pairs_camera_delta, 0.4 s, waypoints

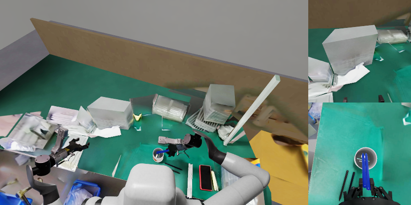R 90 316 1075, -47 44 77, 12 -83 54, 15. L -433 240 996, 33 -21 92, 92 30 -26, 71. Camera 1217, 1 -62 -78

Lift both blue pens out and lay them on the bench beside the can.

R: position x=-53 y=+108 z=+36 rotation rx=+2.2 ry=-14.2 rz=+24.3 grip=-15
